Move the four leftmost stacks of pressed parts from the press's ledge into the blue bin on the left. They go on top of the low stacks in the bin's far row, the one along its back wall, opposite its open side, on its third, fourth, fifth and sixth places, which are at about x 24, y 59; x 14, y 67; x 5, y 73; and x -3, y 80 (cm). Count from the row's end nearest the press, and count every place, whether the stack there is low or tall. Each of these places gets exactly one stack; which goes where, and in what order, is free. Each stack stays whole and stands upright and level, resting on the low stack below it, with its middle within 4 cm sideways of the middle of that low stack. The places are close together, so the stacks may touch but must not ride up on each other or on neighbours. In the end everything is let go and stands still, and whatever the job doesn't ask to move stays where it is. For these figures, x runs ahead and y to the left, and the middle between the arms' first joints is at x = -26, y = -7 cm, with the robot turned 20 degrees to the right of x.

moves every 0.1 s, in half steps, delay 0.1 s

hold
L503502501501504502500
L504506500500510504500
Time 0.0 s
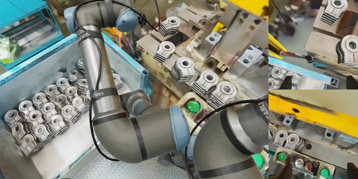C562 R637562282523587543588500453088 L501639414524588540588498452088

L507508501501518508500
L510512502501524508500
L512512503503530512500
L514518502501534513500
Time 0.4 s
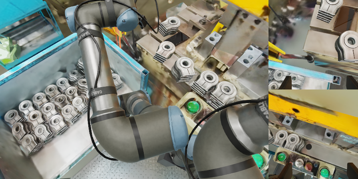C562 R637562282523587543588500453088 L503641414525589538582502443088

L516518502503538516500
L517522503503542516500
L521524502504548518500
L521526502502552519500
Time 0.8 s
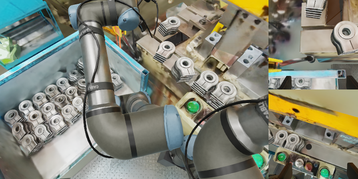C562 R637562282523587543588500453088 L506644414525591533565510425088

L524528500502556519500
L525528502504558518500
L529528500505562520500
L529532500505566520500
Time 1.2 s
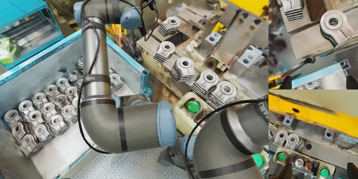C562 R637562282523587543588500453088 L510649414524593526533517407088

L530534498505568520500
L530534499504570518500
L533536496505572520500
L533538496504574518500
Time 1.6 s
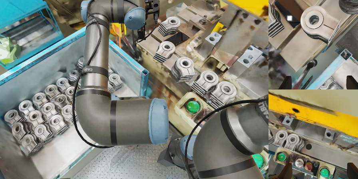C562 R637562282523587543588500453088 L516656414522596518489521403088

L532534494506574517500
L532538494503574516500
L534538493504574518500
L533538492503574516500
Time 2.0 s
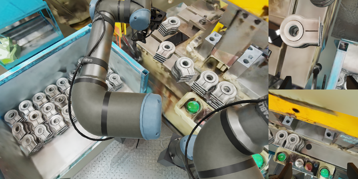C562 R637562282523587543588500453088 L521662413519598511444520419088

L535536491502574514500
L534538489502574514500
L534536489501574513500
L532534488503572512500
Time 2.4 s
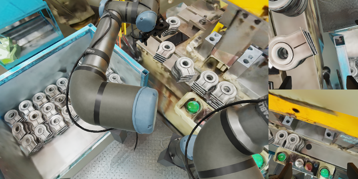C562 R637562282523587543588500453088 L528669411513599505412514454088

L530534489500568511500
L530534489500566511500
L527532488500562509500
L527528488500560509500
